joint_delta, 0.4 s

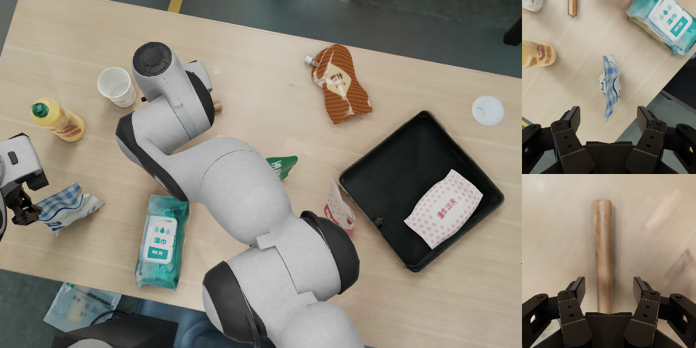R joints 31 65 11 -69 -13 132 56, 576 219 70, -1 0 -100, -83 -56 1, 56. L joints 19 -18 9 -163 5 144 30, 318 414 273, 0 0 -100, -78 -63 0, 66. Camera 258 -43 1300, 18 4 -98, 22 -98 0

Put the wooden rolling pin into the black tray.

R508564497566496505494501
